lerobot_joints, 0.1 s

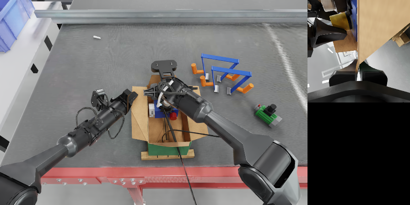R joints 35 105 -94 -30 53 48, 447 -96 172, 64 -1 -77, 1 100 0, 42. L joints -26 103 -60 27 -27 -94, 442 23 161, 75 -62 -25, 1 38 -93, 3. Camera 0 -9 746, 57 -5 -82, -10 -99 -1
{"right_j1.pos": 34.5, "right_j2.pos": 105.0, "right_j3.pos": -94.3, "right_j4.pos": -30.3, "right_j5.pos": 52.6, "right_j6.pos": 47.7, "right_grip.pos": 52, "left_j1.pos": -26.0, "left_j2.pos": 103.0, "left_j3.pos": -59.5, "left_j4.pos": 27.3, "left_j5.pos": -26.7, "left_j6.pos": -94.0, "left_grip.pos": 3}

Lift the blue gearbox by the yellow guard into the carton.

{"right_j1.pos": 34.0, "right_j2.pos": 105.9, "right_j3.pos": -88.9, "right_j4.pos": -32.6, "right_j5.pos": 47.1, "right_j6.pos": 52.2, "right_grip.pos": 0, "left_j1.pos": -26.0, "left_j2.pos": 103.0, "left_j3.pos": -59.5, "left_j4.pos": 27.3, "left_j5.pos": -26.7, "left_j6.pos": -94.0, "left_grip.pos": 0}
